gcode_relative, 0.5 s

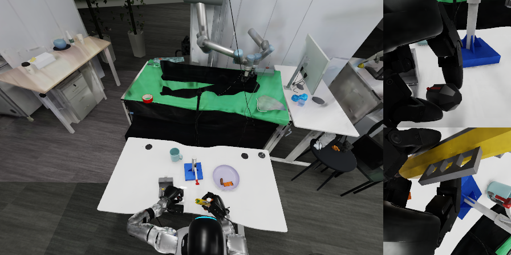R 222 -20 144, 4 91 -40, 99 3 16, 27, tips -9 67 131, -8 103 129, -48 45 62. L 258 124 79, 6 -29 -95, -81 55 -22, 27, tips 5 -71 131, 6 -103 130, -40 -46 63. Camera -86 56 1163, 66 2 -75, 5 -100 2

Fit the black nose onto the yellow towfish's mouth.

T1 G91 G1 X0.0 Y0.0 Z0.0 A0.0 B0.0 C0.0 S0.0
T2 G91 G1 X-9.5 Y-3.2 Z39.0 A-18.7 B6.7 C2.5 S0.0
